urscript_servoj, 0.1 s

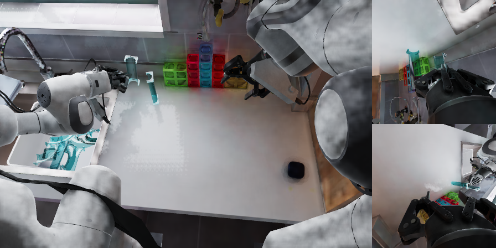R joints 9 -2 -1 -139 48 131 -17, 470 -53 400, 0 57 -82, 18 81 56, 88. L joints 88 63 -55 -135 53 192 46, 600 326 296, 72 -41 -56, 60 78 20, 6. Camera -106 -12 1117, 53 11 -84, 10 -99 -6
servoj([0.1540, -0.0288, -0.0110, -2.4204, 0.8334, 2.2919, -0.3024]) # right
rq_move(0) # right
servoj([1.5369, 1.1007, -0.9582, -2.3540, 0.9316, 3.3437, 0.8033]) # left
rq_move(237) # left

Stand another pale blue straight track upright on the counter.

servoj([1.4998, 1.0990, -0.9293, -2.3413, 0.9342, 3.3420, 0.8158]) # left
rq_move(255) # left
